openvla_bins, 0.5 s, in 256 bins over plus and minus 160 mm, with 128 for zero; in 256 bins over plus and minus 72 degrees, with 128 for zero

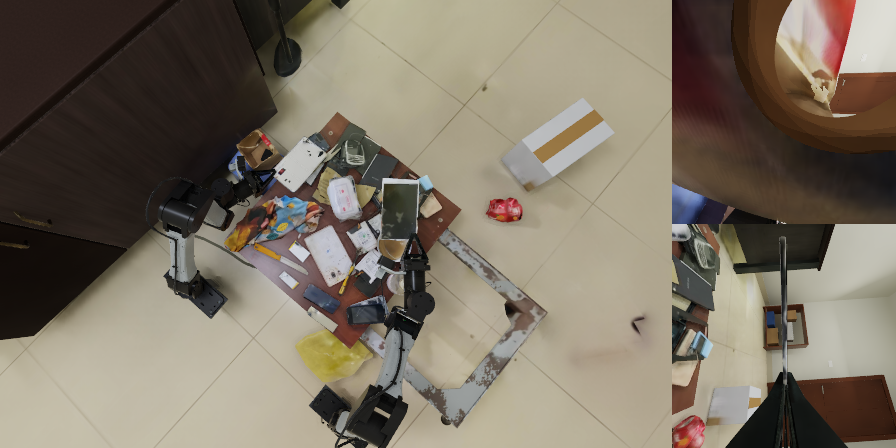R 209 39 1044, 1 -99 16, 0 -16 -99, 3. L -212 -169 1286, 81 -53 24, 13 -23 -96, 7. Camera 1282, 0 -15 -99

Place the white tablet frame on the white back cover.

128 128 128 128 128 128 0 127 125 94 133 134 127 0
